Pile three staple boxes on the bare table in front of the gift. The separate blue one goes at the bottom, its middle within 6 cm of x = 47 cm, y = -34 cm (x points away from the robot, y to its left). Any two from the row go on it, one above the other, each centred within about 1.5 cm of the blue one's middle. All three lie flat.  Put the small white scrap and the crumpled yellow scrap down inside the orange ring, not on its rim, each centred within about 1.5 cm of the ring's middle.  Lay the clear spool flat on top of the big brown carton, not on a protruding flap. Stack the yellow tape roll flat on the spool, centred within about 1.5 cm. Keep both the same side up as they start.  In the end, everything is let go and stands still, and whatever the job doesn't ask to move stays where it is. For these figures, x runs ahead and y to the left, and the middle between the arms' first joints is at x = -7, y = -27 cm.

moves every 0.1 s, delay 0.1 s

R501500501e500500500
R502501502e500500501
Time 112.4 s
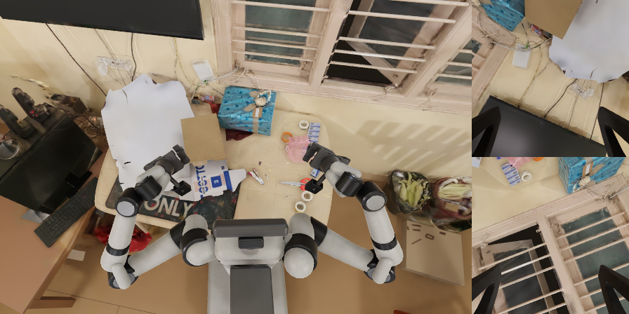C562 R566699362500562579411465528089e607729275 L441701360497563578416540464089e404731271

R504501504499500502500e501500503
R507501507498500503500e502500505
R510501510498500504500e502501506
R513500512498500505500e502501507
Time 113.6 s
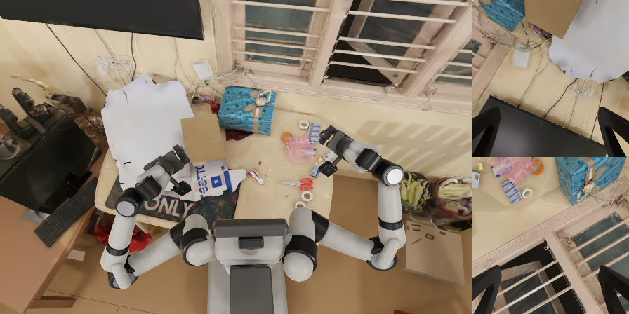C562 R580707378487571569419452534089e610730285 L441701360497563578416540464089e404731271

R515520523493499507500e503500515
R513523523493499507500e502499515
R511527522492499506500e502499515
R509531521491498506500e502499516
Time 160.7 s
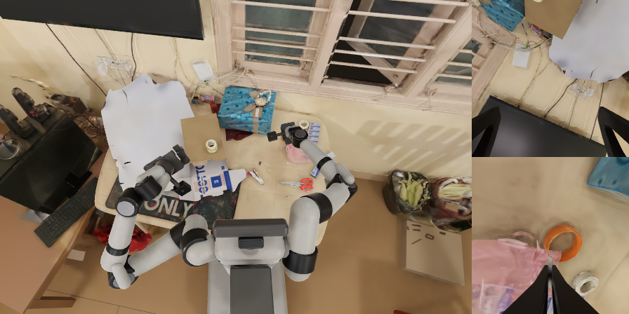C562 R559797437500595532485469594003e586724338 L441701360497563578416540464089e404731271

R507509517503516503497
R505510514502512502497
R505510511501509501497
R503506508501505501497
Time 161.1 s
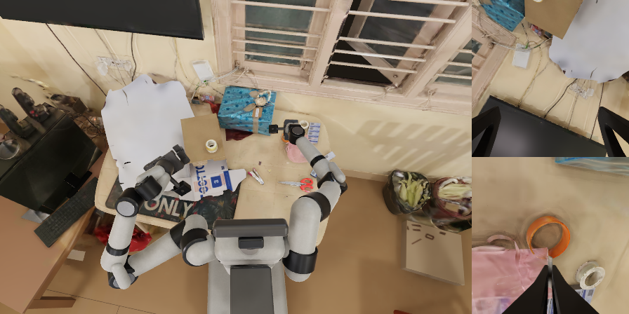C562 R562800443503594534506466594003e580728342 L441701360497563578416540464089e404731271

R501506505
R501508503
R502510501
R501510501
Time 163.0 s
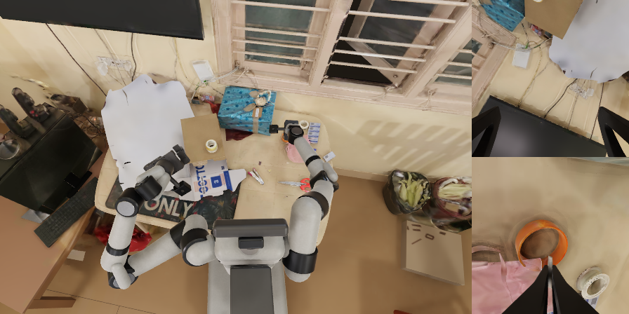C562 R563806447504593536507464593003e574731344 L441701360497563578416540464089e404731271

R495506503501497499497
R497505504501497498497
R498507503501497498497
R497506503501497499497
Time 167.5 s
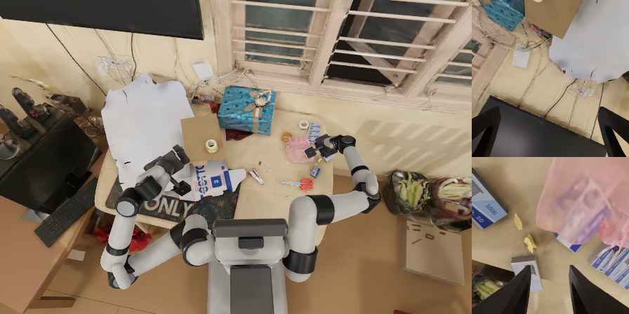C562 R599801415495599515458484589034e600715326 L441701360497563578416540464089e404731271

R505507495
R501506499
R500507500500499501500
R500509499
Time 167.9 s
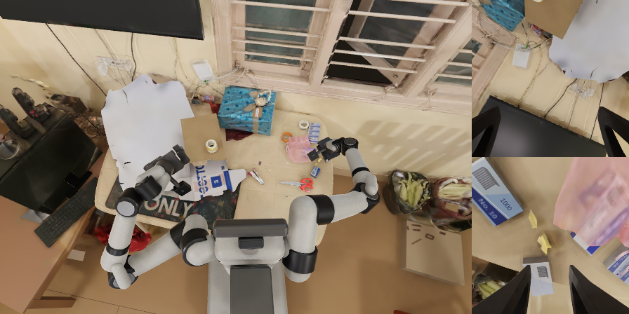C562 R602804413495599513456486589034e600717326 L441701360497563578416540464089e404731271

R499509499
R499508500
R500507500
R500505500
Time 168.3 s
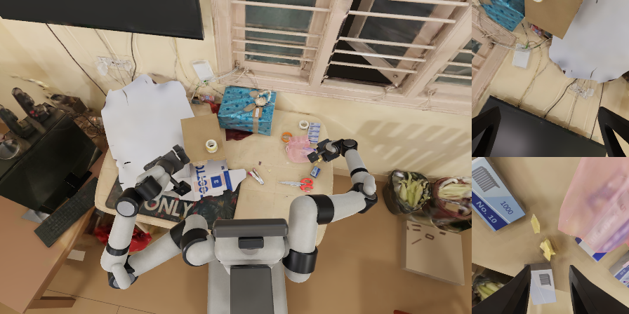C562 R602807412494599513455486588034e599719327 L441701360497563578416540464089e404731271

R500503500
hold
hold
hold
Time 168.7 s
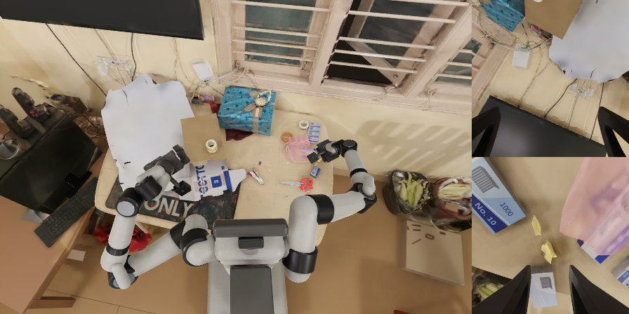C562 R602808412494599513455486588034e599720327 L441701360497563578416540464089e404731271

hold
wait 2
R498503500499499500500
R497505500498499499500
R496505500
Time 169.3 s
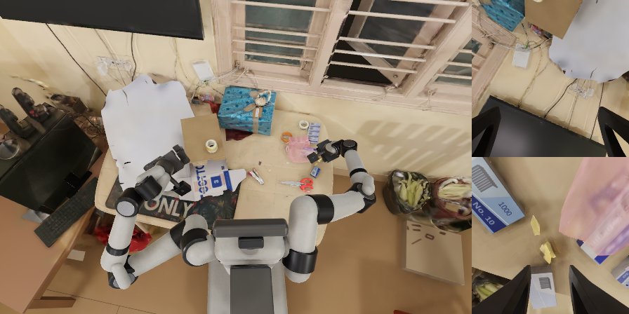C562 R602809413494599513455486588034e599720328 L441701360497563578416540464089e404731271

R496506499497500499500
R499507498497501498500
R499506499497501498500
R499506499497500498500
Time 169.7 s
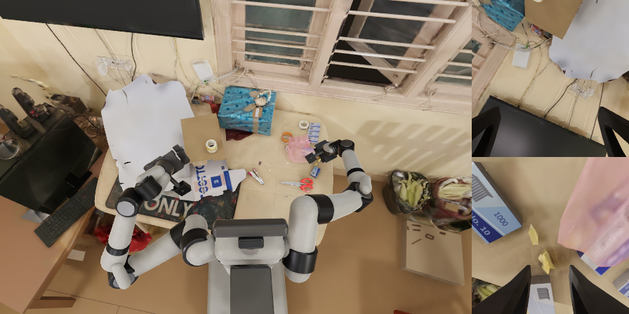C562 R600811413495599510454489588034e597722329 L441701360497563578416540464089e404731271

R500507499497500499500
R501505500
R500505499498500499500
R500507498497500498500
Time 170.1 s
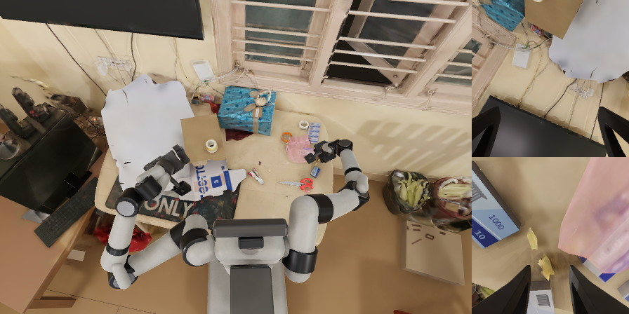C562 R600813413496600508455491589034e595723331 L441701360497563578416540464089e404731271

R500507499497500498500
R499507499497500499500
R499507499497500499500
R500506498497500499500
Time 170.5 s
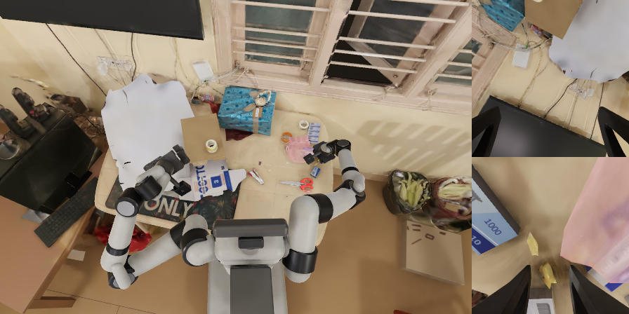C562 R600816413498600505455495589034e593725333 L441701360497563578416540464089e404731271

R499507498497500499500
R500500500500500500500
R500500500
hold
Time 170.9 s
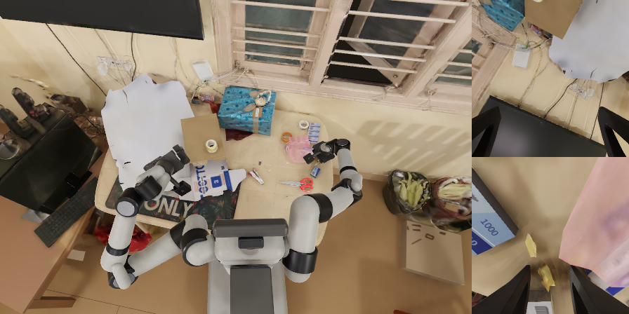C562 R600817413499600504454496589035e592726334 L441701360497563578416540464089e404731271

hold
R499499500499500500464
R500498499499500500464
R501498499499500499479
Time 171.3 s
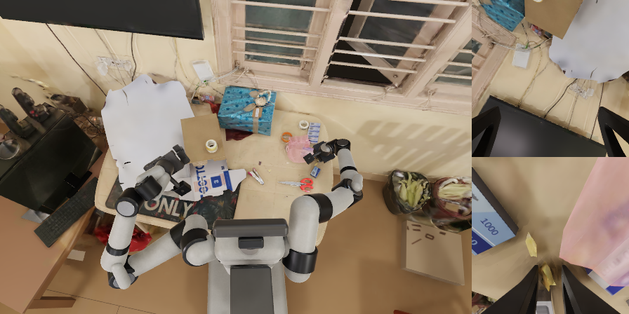C562 R601817413499600504455496589016e592726334 L441701360497563578416540464089e404731271

R500498500500500500489
R501499500500500500489
R500498500500500499489
hold
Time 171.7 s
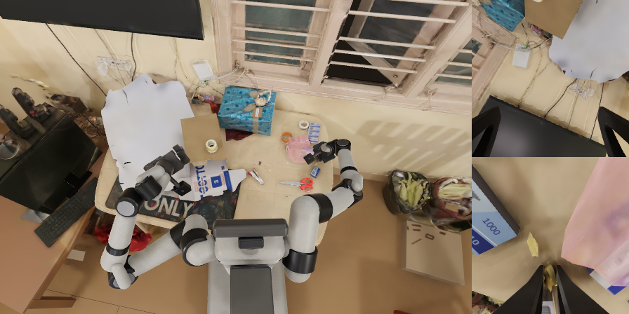C562 R601817413499600504455496589011e592726334 L441701360497563578416540464089e404731271

hold
hold
hold
R501497501
R502494502
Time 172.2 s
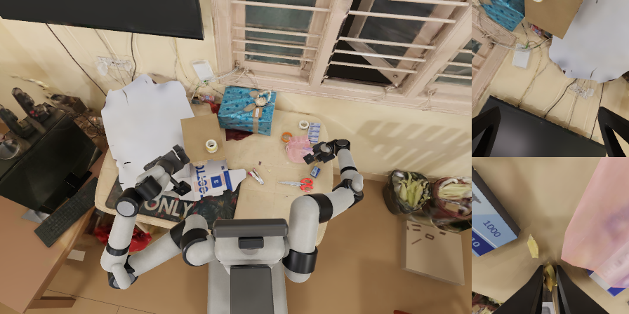C562 R600817413499600503455497589011e592725334 L441701360497563578416540464089e404731271

R501487502
R501482503
R501474504501502500490
R500469504503504500490
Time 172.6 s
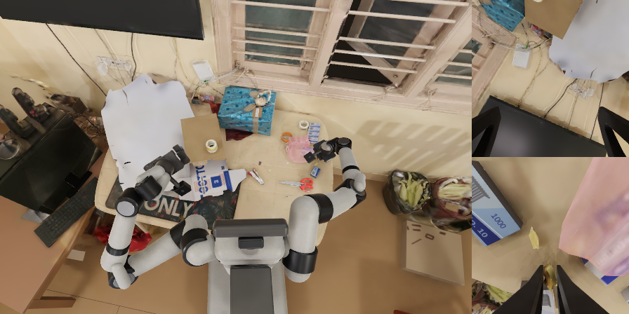C562 R600812413498600503455496589011e594723332 L441701360497563578416540464089e404731271

R490467512505506500490
R482467520507509500490
R474477525507509501490
R469487525506508501490
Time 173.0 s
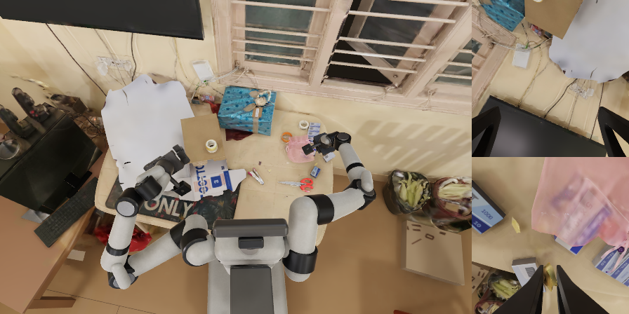C562 R596800418499599510465490593011e597717330 L441701360497563578416540464089e404731271

R472495522505508501490
R467499522505506501490
R467498526506507501490
R467497526506507501490
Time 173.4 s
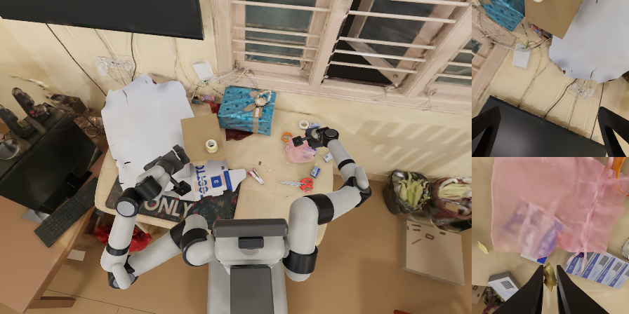C562 R586798427500599517478484596011e594718333 L441701360497563578416540464089e404731271

R467499526506506501490
R468500527507507501490
R470501526506507501490
R473506524506508501490
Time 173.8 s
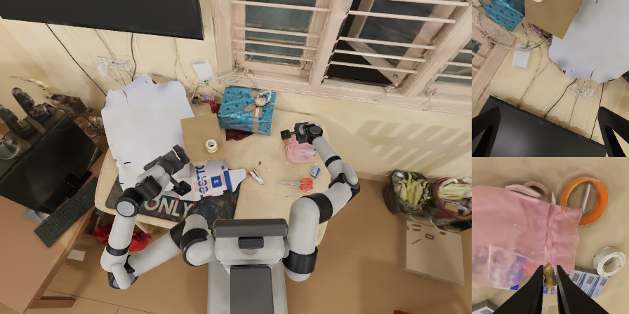C562 R573799436500597523488477596011e587722338 L441701360497563578416540464089e404731271

R474508525507508501490
R474509523506507501490
R480516515504505501490
R487519509503504501490
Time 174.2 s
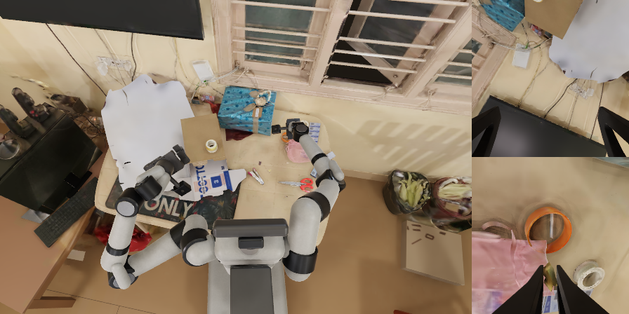C562 R564801445502595531498469595011e578727344 L441701360497563578416540464089e404731271

R492519505502504501490
R496516504502504500490
R497509504502502500490
R496507503
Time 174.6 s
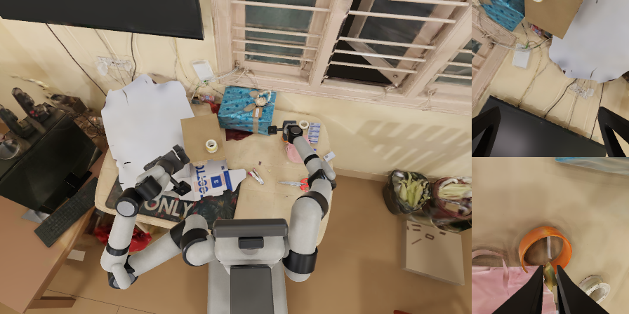C562 R561807447503594533503467594011e572730346 L441701360497563578416540464089e404731271

R500507502
R501510500
R499511500
R498510500
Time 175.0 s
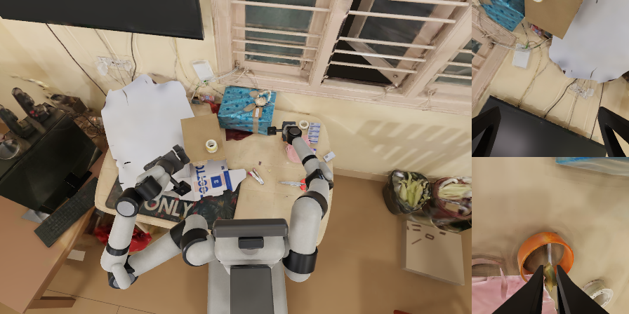C562 R561810447503594533503467594011e571731346 L441701360497563578416540464089e404731271

R498508501
R498505501
R500502501
hold
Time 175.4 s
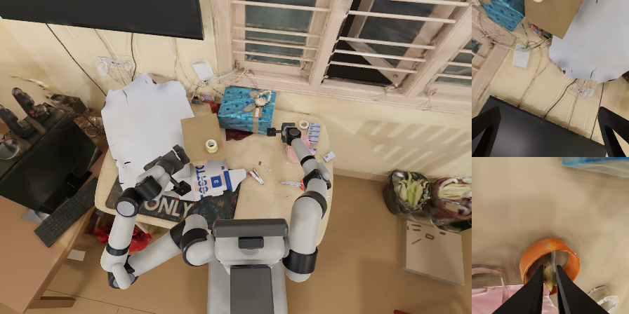C562 R561812447503594533503467594011e569732347 L441701360497563578416540464089e404731271

hold
R500501501501500500514
R500501501501500500506
hold
hold
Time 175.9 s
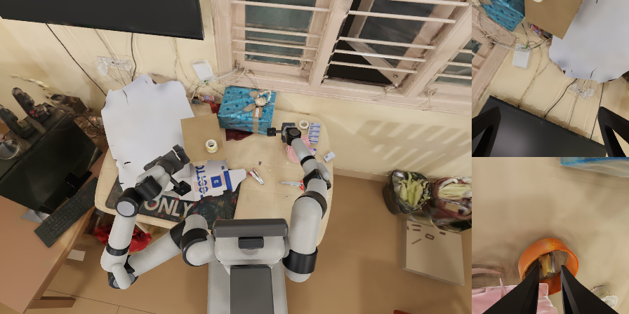C562 R561812447503594534503466594018e569732347 L441701360497563578416540464089e404731271

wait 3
R500498501
R500495502
R500491502
R500487502
R500481502
R501478501
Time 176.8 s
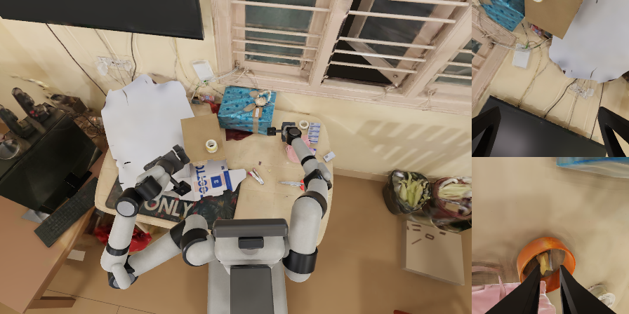C562 R561810448503594534503466594017e570732346 L441701360497563578416540464089e404731271

R504473495499496499536
R508471489497493498536
R518477479496489497523
R523484472495486497500
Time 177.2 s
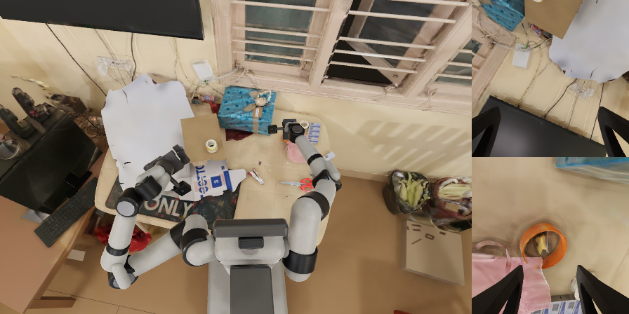C562 R561801445501594533496467594050e578727343 L441701360497563578416540464089e404731271

R519493474495489498500
R520497474495489497500
R516497470494485497500
R513498473494488498500
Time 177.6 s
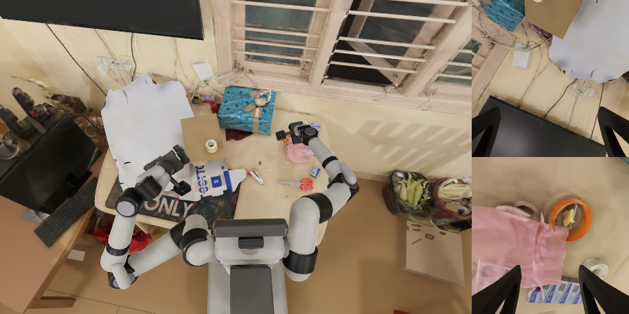C562 R568798437499596529481472594052e588723338 L441701360497563578416540464089e404731271

R520497474495490498500
R518496471495486498500
R514498475496488498500
R517498475496489497500
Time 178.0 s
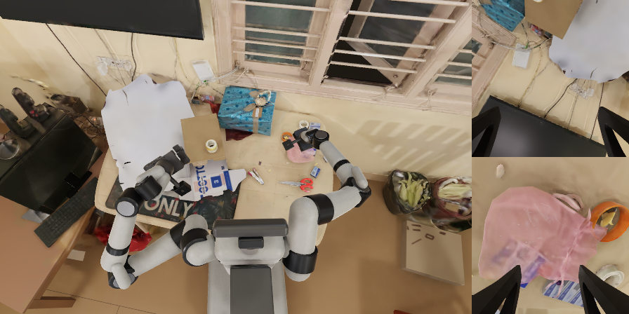C562 R575798425497598521461480590052e596717331 L441701360497563578416540464089e404731271

R516498470495485498500
R513498475496488498500
R518498476496490497500
R516498472495486497500
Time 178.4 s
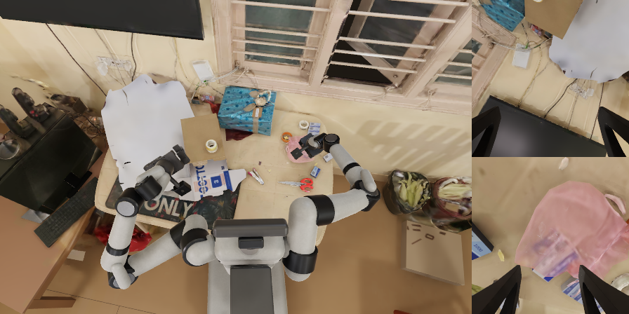C562 R582798414497599514446487583052e600713327 L441701360497563578416540464089e404731271

R512499476496488498500
R517502476496489498500
R516504473496485498500
R515505476496488498500
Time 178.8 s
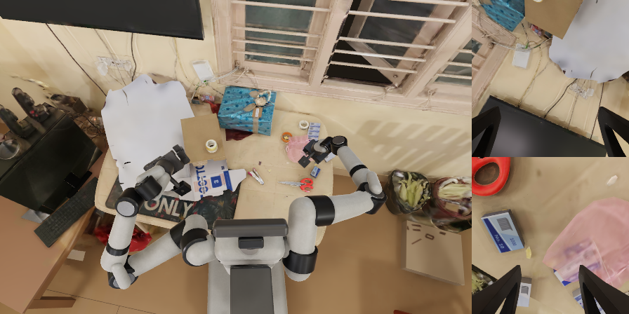C562 R586798405497600508430492571052e602710324 L441701360497563578416540464089e404731271

R515511479496492497500
R510516482496492498500
R507517483496492499500
R507514487497493499500
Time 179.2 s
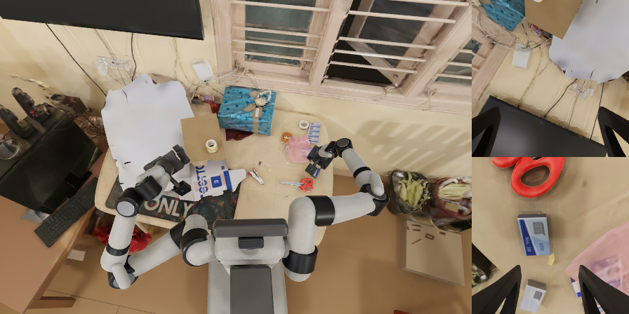C562 R592802398499600503421497561052e603710322 L441701360497563578416540464089e404731271

R502508493498495500500
R500506498
R500506500
R499508499
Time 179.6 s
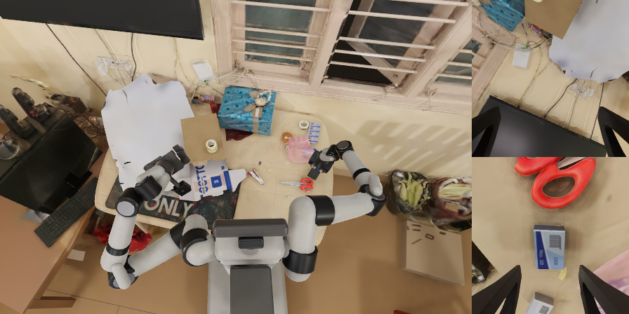C562 R593806395500600501418500557052e603712323 L441701360497563578416540464089e404731271

R500509499499499500500
R500508500
R499507500
R499505499
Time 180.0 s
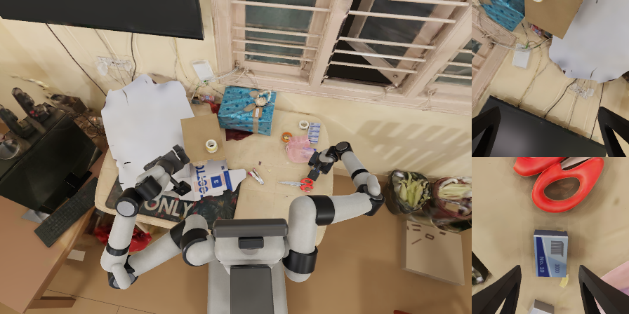C562 R593809395500600500417500556052e602714323 L441701360497563578416540464089e404731271

R500502500
hold
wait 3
R501504501
R501507501500499499500
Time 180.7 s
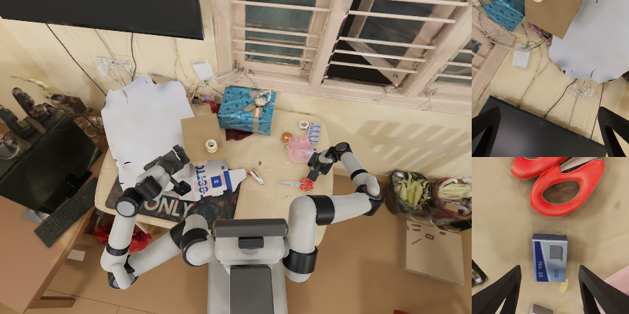C562 R593810395500600500417500556052e602715324 L441701360497563578416540464089e404731271

R499509499
R497509498
R499508499
R500508500
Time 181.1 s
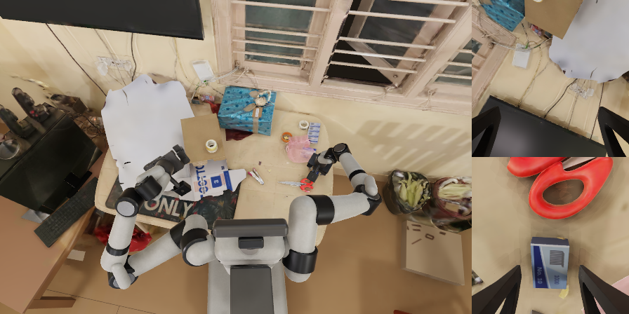C562 R593813395501600500417501555052e601716325 L441701360497563578416540464089e404731271

R499508500
R498506499500499501469
R499503499500500501469
R500500499500500500481
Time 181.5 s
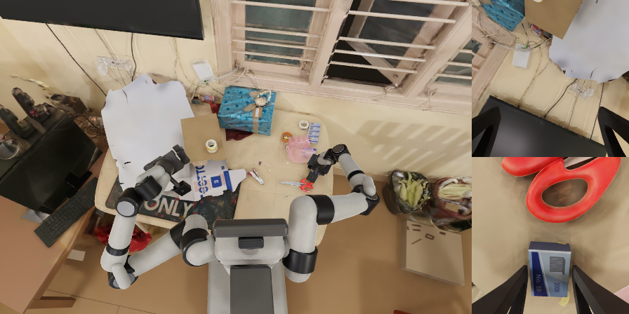C562 R593815395500600500416500555036e600718325 L441701360497563578416540464089e404731271

R500500500500500500489
R499500499500500500489
R500500499500500500489
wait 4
R500497501
R500494502
R501488502
R500483502
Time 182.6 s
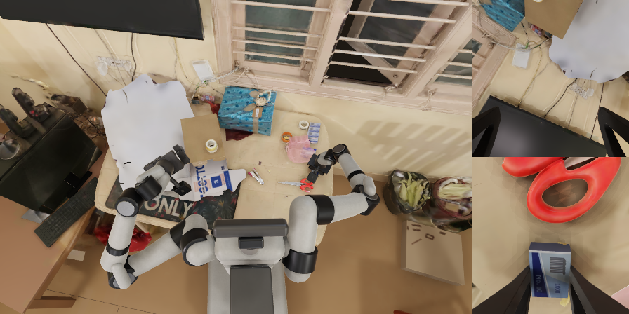C562 R593815395500600500417500555032e601717325 L441701360497563578416540464089e404731271

R499473503
R498468503500501499490
R486467510500502499490
R475469517501503499490
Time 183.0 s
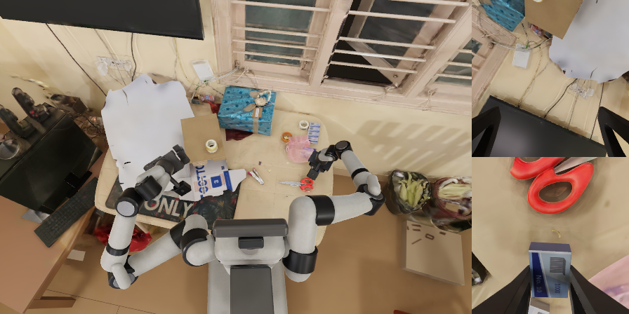C562 R592805395500600499417500556032e602713324 L441701360497563578416540464089e404731271

R464479519501502500490
R461488518501502500490
R465494514
R465496514500501500490
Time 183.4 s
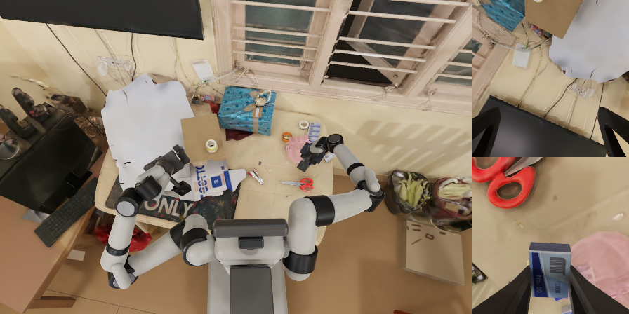C562 R580799402500600500420500560032e600710326 L441701360497563578416540464089e404731271

R465496517500502500490
R464497516
R464498515500502500490
R465498516
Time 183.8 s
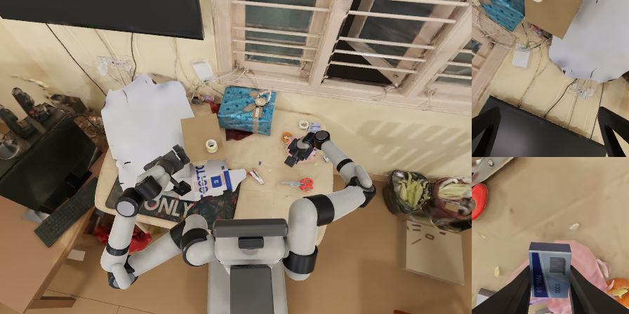C562 R567798407500600500422500562032e596713331 L441701360497563578416540464089e404731271

R466498515500502500490
R465498516500502500490
R468498517500503500490
R468497516
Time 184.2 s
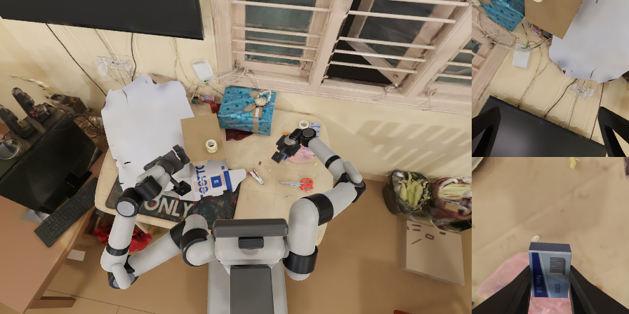C562 R553798412499600500424500565032e590717336 L441701360497563578416540464089e404731271

R467498518501502499490
R467498520501503499490
R467499518500503500490
R469506516
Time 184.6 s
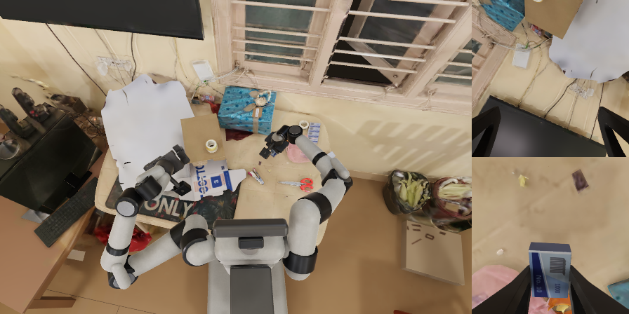C562 R540799418499600499426500567032e582721342 L441701360497563578416540464089e404731271

R471512515501503499490
R472514513
R478517507
R488518504499501501490
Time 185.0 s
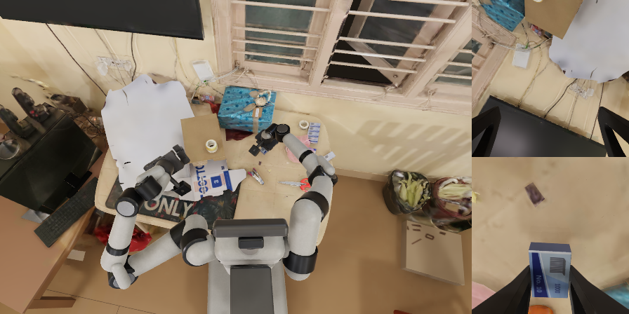C562 R530804423501600500428500570032e572725347 L441701360497563578416540464089e404731271

R493517503
R495514503500502500490
R494509502
R494506502
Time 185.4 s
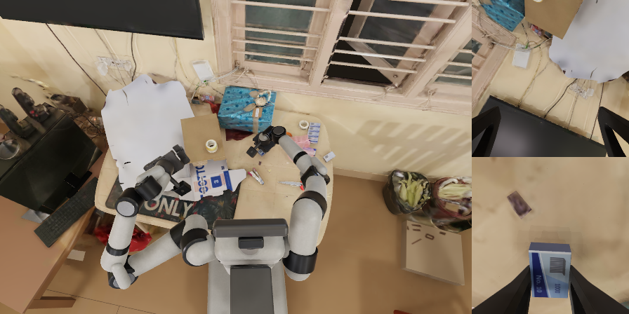C562 R528810424501600499429501571032e566728348 L441701360497563578416540464089e404731271

R499506502
R501508501
R500508500
R498508500
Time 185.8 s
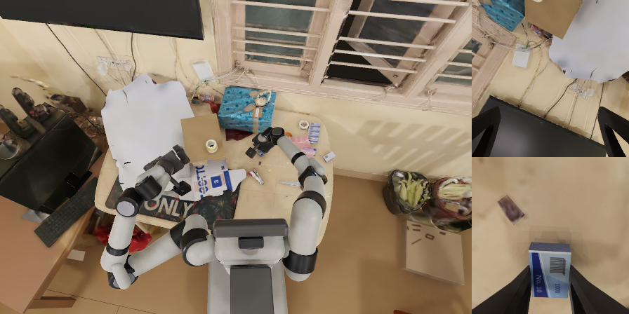C562 R527813424501600500430501571032e565729349 L441701360497563578416540464089e404731271

R498506501
R498504501
hold
hold
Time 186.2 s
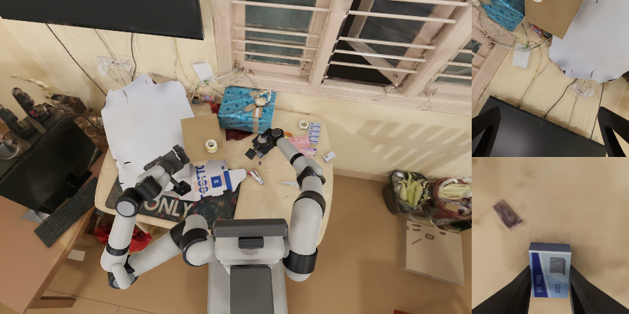C562 R527815424501600500430501571032e563730349 L441701360497563578416540464089e404731271

hold
hold
R500500500500500500526
R500500500500500500526
R500499500500500500519
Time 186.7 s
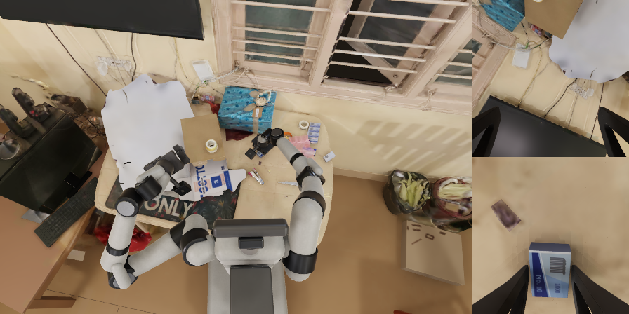C562 R527815424500600500430500571047e563730349 L441701360497563578416540464089e404731271

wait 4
R500498501
R500495502
R500491503
R500487503
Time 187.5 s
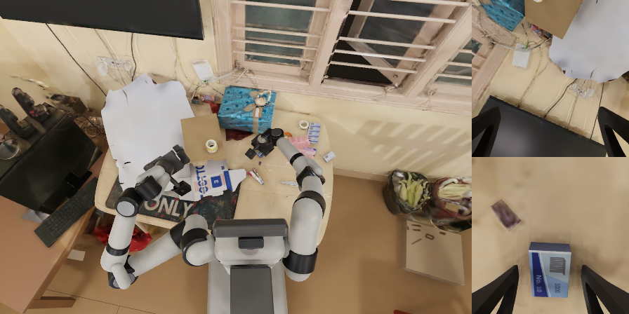C562 R527815424500600500430500571057e563730349 L441701360497563578416540464089e404731271

R500481503
R501478502
R507473500501500499496
R512469498501501498500
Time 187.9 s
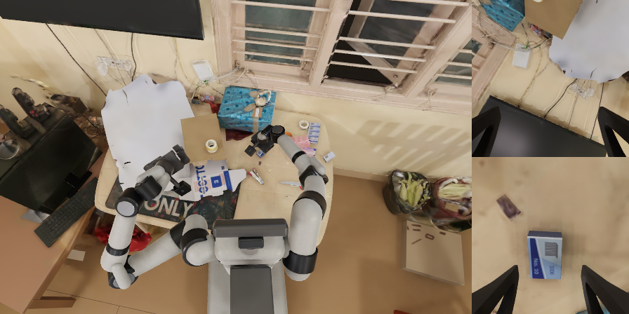C562 R526808425499600500430499571056e566728349 L441701360497563578416540464089e404731271

R526474499502502496500
R536481499502502496500
R538489496501503496500
R539495495501503496500
